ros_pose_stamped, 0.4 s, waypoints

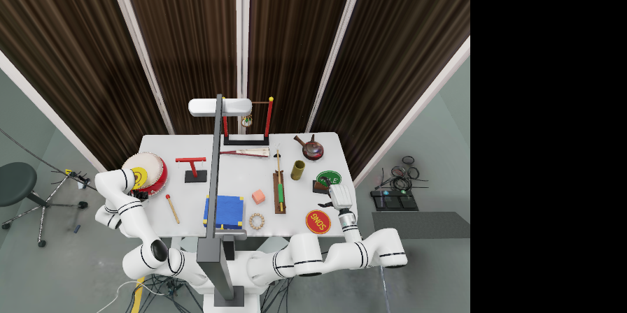R 335 -391 219, 43 64 -63, 85 -6 52, 105, tips -16 70 141, -23 160 145, -23 74 84, -38 78 71, -54 82 61. L 382 478 170, 90 44 2, 7 -10 -99, 4, tips -7 96 107, 11 103 142, 15 79 82, 32 81 74, 49 84 68. Camera -158 -37 1309, 53 2 -85, 1 -100 -2
right_pose: {position: {x: 0.3350, y: -0.3910, z: 0.2194}, orientation: {x: -0.590, y: -0.685, z: -0.424, w: 0.051}}
right_gripper: {position: 0.1050}
right_thumb: {thumb_x: -0.0164, thumb_y: 0.0701, thumb_z: 0.1412}
right_index: {index_x: -0.0229, index_y: 0.1604, index_z: 0.1447}
right_middle: {middle_x: -0.0234, middle_y: 0.0736, middle_z: 0.0844}
right_ring: {ring_x: -0.0376, ring_y: 0.0780, ring_z: 0.0707}
right_little: {little_x: -0.0541, little_y: 0.0823, little_z: 0.0609}
left_pose: {position: {x: 0.3820, y: 0.4777, z: 0.1700}, orientation: {x: -0.617, y: 0.333, z: -0.413, w: 0.581}}
left_gripper: {position: 0.0038}
left_thumb: {thumb_x: -0.0071, thumb_y: 0.0962, thumb_z: 0.1068}
left_index: {index_x: 0.0109, index_y: 0.1034, index_z: 0.1418}
left_middle: {middle_x: 0.0151, middle_y: 0.0795, middle_z: 0.0824}
left_ring: {ring_x: 0.0321, ring_y: 0.0809, ring_z: 0.0745}
left_little: {little_x: 0.0491, little_y: 0.0843, little_z: 0.0676}

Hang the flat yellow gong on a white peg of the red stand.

left_pose: {position: {x: 0.3728, y: 0.4200, z: 0.1918}, orientation: {x: -0.752, y: 0.171, z: -0.347, w: 0.534}}
left_gripper: {position: 0.0000}
left_index: {index_x: 0.0109, index_y: 0.1034, index_z: 0.1417}
